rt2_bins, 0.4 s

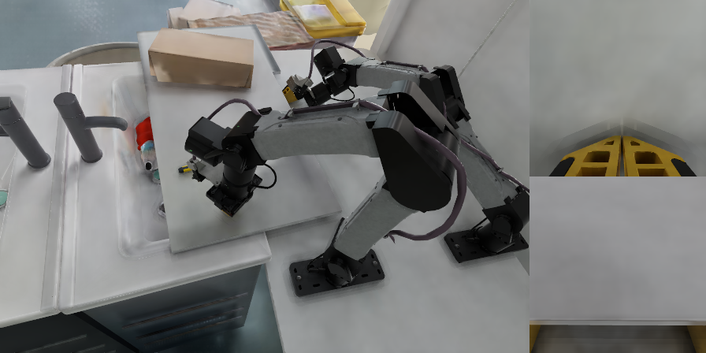R 487 172 11, -8 84 -53, 100 9 -1, 94. L 175 397 55, 9 8 -99, 66 -75 0, 0. Camera -171 467 663, 55 -22 -81, -22 -97 11

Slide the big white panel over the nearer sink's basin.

0 147 112 124 124 125 113 0 130 132 133 132 123 133 255
